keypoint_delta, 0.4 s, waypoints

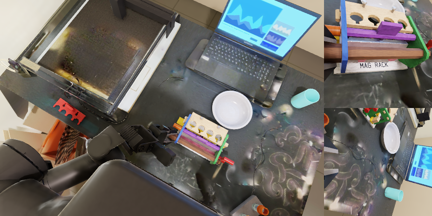R 459 713 -179, -2 56 83, 100 -5 5, 25. L 37 806 115, 63 76 16, -42 51 -75, 31. Camera 899, 0 96 28, 100 0 0

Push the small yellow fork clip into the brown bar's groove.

R481528442559490511548493488 L500500500513485523487516477
